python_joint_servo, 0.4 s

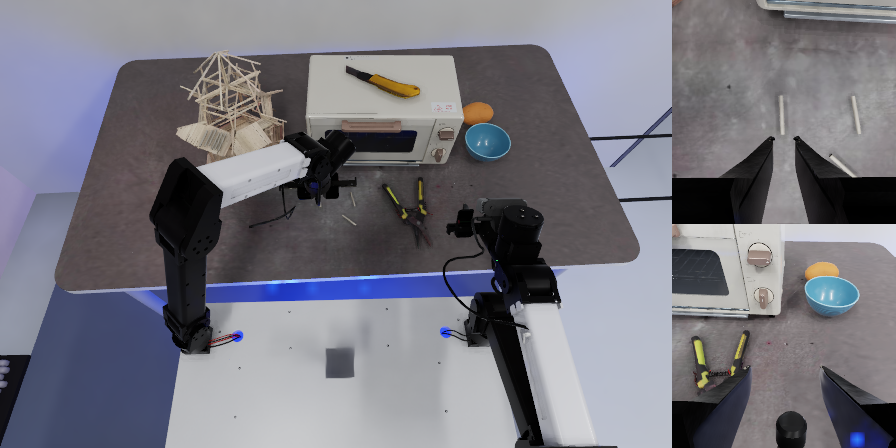R joints 0 17 19 -27 -1 0, 230 -304 148, 88 0 -48, 0 -100 0, 55. L joints -44 112 84 -48 -13 -43, 326 37 71, 32 -1 -95, 0 -100 1, 17. Camera -176 5 847, 47 -1 -88, -3 -100 -1
right.servo_j([-0.007, 0.300, 0.327, -0.478, -0.011, -0.002])
right.gripper.move(0.055)
left.servo_j([-0.777, 1.952, 1.465, -0.835, -0.220, -0.751])
left.gripper.move(0.017)

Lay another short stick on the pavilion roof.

right.gripper.move(0.056)
left.servo_j([-0.773, 1.982, 1.468, -0.827, -0.242, -0.782])
left.gripper.move(0.018)
